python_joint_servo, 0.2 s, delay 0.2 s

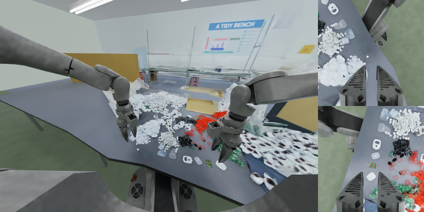R joints 69 -73 -166 -146 31 -56 53, 55 -283 104, -2 0 -100, 100 0 -2, 58. L joints -48 52 145 -124 -16 9 -61, 155 201 111, 0 0 -100, -68 73 0, 42. Base. Camera -238 28 561, 87 0 -50, 1 -100 1
right.servo_j([1.206, -1.266, -2.896, -2.543, 0.543, -0.975, 0.918])
right.gripper.move(0.058)
left.servo_j([-0.831, 0.908, 2.526, -2.171, -0.286, 0.161, -1.057])
left.gripper.move(0.042)
base.move(0.000, 0.000, 0.000)

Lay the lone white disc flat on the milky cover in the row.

right.servo_j([1.286, -1.278, -2.964, -2.536, 0.511, -0.942, 0.947])
right.gripper.move(0.060)
left.gripper.move(0.043)
